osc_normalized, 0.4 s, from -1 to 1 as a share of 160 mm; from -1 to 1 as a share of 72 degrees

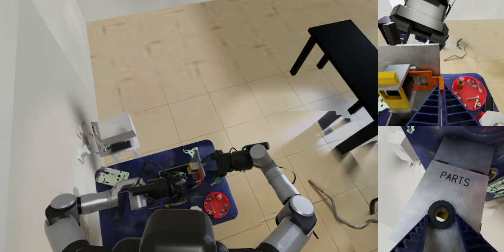R 415 -111 195, 5 82 -56, -90 -20 -38, 46. L 341 -85 196, 28 -90 -34, -96 -29 0, 6. Camera 73 -40 1272, 46 0 -89, 1 -100 1

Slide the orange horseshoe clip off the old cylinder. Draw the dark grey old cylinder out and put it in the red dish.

[0.000, 0.000, 0.000, 0.000, 0.000, 0.000, 0.98, -0.047, -0.015, 0.000, 0.000, 0.000, 0.000, 1.00]
